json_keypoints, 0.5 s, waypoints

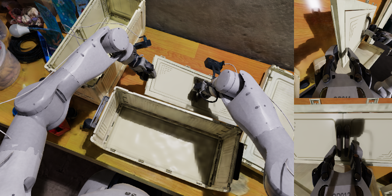R 592 -81 99, 22 34 -92, 11 -94 -32, 41. L 569 127 142, 8 -61 -79, 8 -79 61, 27. Camera 182 6 938, 33 12 -93, 35 -94 0
{"right": {"points": [565.5, -121.7, 208.7, 588.7, -52.8, 108.5, 595.4, -109.9, 89.1]}, "left": {"points": [559.9, 200.0, 236.5, 571.3, 108.6, 156.1, 567.5, 145.4, 127.4]}}

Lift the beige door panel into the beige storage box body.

{"right": {"points": [566.0, -121.1, 210.8, 591.4, -71.3, 104.1, 593.6, -90.1, 97.7]}, "left": {"points": [560.0, 200.8, 236.1, 570.5, 119.8, 147.6, 569.0, 135.4, 135.3]}}
